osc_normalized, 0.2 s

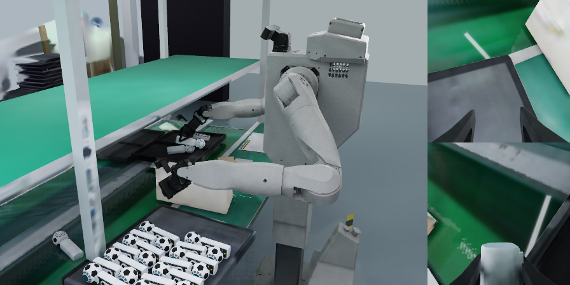R 677 -171 163, 44 65 -62, 63 -72 -30, 29. L 381 511 228, 58 -48 -66, -45 -86 23, 40. Camera -271 1679 903, 35 -87 -34, -93 -37 0

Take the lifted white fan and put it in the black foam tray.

[0.115, -0.068, -0.063, -0.136, 0.024, -0.014, 1.00, -0.061, 0.161, -0.053, 0.098, 0.028, 0.096, 0.12]
